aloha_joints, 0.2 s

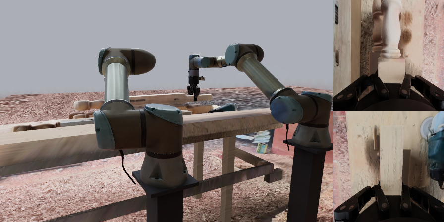R joints 86 -33 39 -96 -90 -92, 852 -289 99, -1 1 -100, -100 2 1, 54. L joints 74 -28 26 -88 -90 76, 868 263 115, 0 1 -100, 100 -2 0, 67. Camera -649 688 371, 88 -44 -20, -45 -89 0
[1.296, -0.484, 0.446, -1.530, -1.573, 1.330, 0.77, 1.504, -0.581, 0.676, -1.677, -1.569, -1.600, 0.62]

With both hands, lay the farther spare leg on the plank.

[1.290, -0.524, 0.471, -1.526, -1.572, 1.324, 0.32, 1.501, -0.619, 0.695, -1.670, -1.569, -1.604, 0.16]
